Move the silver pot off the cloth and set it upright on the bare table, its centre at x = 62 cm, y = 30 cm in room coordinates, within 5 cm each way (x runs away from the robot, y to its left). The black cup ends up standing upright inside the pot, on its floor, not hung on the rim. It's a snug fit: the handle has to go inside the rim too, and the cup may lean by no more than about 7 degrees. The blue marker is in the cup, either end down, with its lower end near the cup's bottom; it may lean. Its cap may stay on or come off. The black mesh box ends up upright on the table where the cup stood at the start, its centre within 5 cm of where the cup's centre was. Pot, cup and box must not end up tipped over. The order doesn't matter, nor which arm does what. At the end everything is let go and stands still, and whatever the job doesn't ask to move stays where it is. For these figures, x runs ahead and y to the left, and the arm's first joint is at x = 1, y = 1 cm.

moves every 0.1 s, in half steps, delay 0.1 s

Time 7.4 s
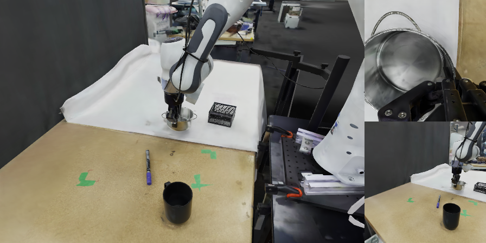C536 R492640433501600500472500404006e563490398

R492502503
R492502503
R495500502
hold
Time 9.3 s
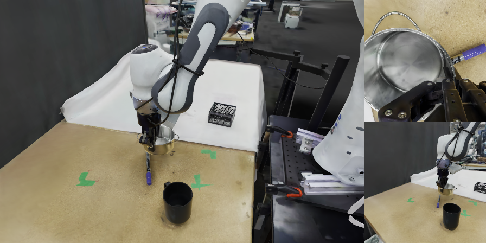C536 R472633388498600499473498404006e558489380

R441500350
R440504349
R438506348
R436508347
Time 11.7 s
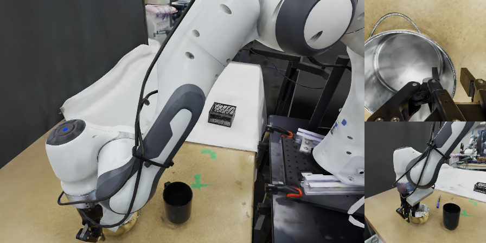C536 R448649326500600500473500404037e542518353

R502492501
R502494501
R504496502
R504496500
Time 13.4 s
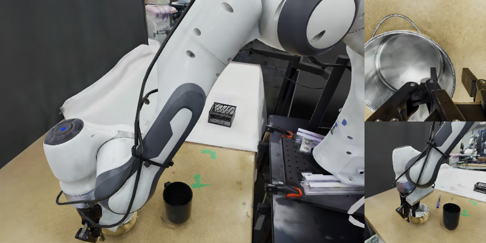C536 R448648326501600500472500404039e543517352

hold
R498482499
R498464499
R500426500
R502394501
R524366504
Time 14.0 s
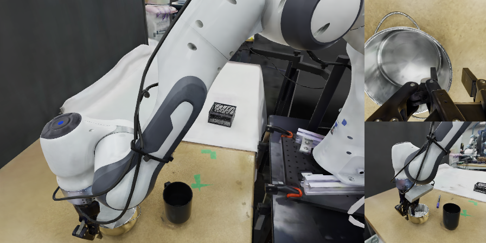C536 R447645326500600500472500404039e543515352

R547348508
R597376512
R639408517
R673452524
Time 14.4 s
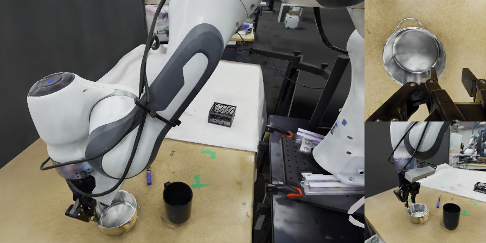C536 R449626326499600500472500404039e550501354

R686480525
R679496524
R668498521
R632494517
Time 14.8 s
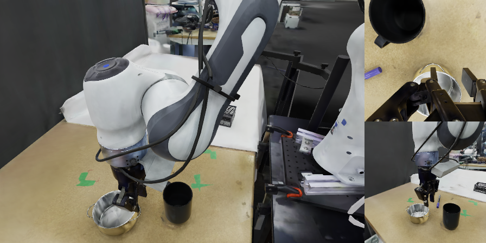C536 R477621330503600501473502404039e563483356

R601490509498500505500
R562486503497500507500
R536488498497500507500
R511490494497500507500
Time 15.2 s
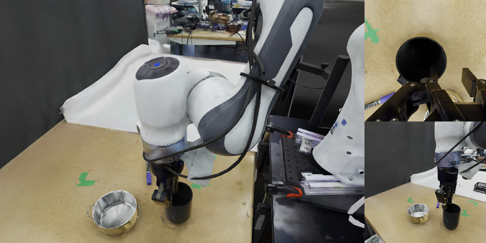C536 R494621333503600502473502404039e572475357

R495492491497500507500
R485494489497500507500
R481494487496500505500
R480494487496500505500
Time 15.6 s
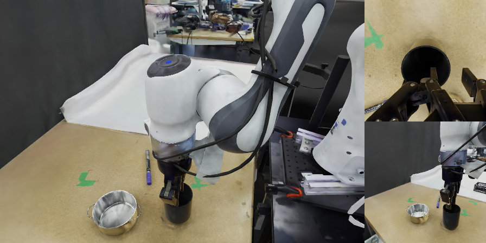C536 R497621334503600502473502404039e574473358

R479494489496500505500
R481496489
R484498493
R489500495
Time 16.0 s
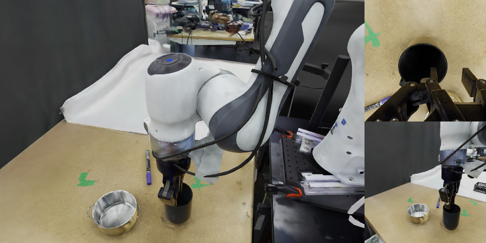C536 R495620333501600500472500404039e574473358

R493500497
R495502498
R498504499
R498506499
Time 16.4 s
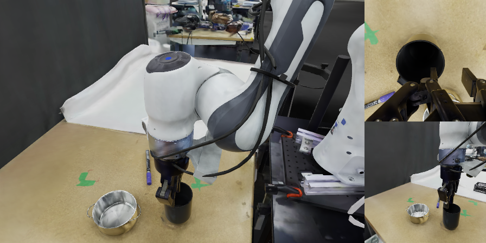C536 R494619333500600500472500404039e574473358

R500506500
R500506500
R500506500
hold
hold
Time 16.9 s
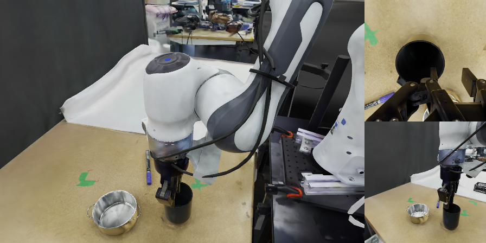C536 R494620333500600500472500404039e574473358

hold
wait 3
R499516502
R499532502
R497558503
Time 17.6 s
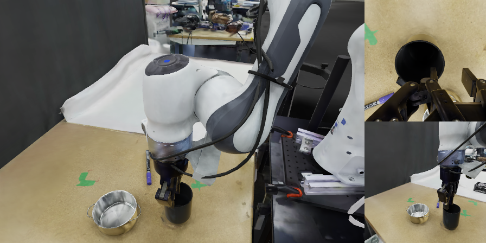C536 R494621332501600500472500404039e573474358

R495580502
R492578503
R491570505
R489550504
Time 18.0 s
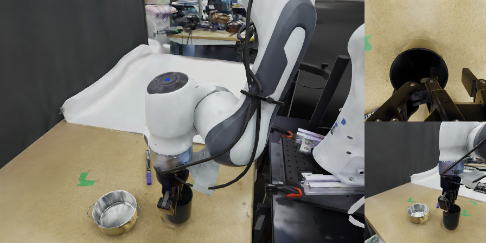C536 R495630332502600498472499404039e567478358

R488532503505498504500
R488516503505496504500
R490508502505496504500
R492502503505498504500
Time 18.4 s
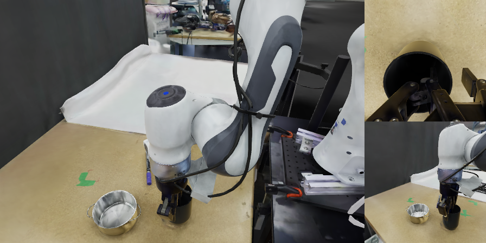C536 R494635332502600498471499404039e564482357

R494502504505498504500
R496502505505498504460
R496502505505498504460
R498502504505498504464
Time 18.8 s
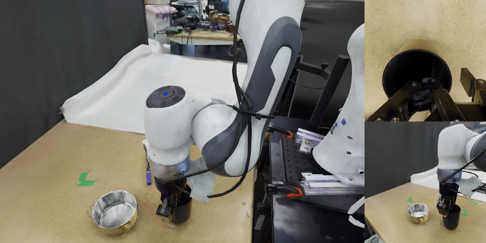C536 R494635333502600499472499404031e563482357

R499502502503500503473
R502502501502502501483
R503502499500502500493
R504484502500502500493
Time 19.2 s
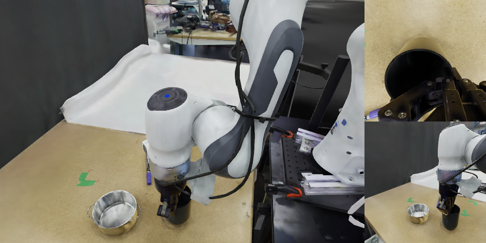C536 R493636333500600500473500404006e563482356

R504466502500500500493
R509430500500484500493
R513394499500468500493
R501372498501450498493
